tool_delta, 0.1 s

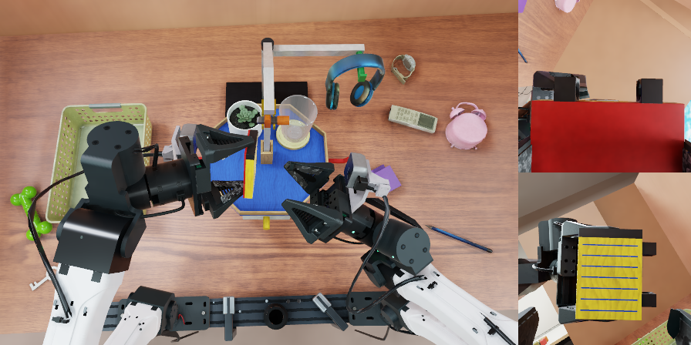R 42 546 161, -84 -43 33, 8 51 86, 83. L -28 520 186, 92 25 32, 6 -86 51, 83. Camera 895, -1 95 32, 100 1 0

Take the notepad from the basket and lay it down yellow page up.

R501502525501500500499 L500500500500500500459
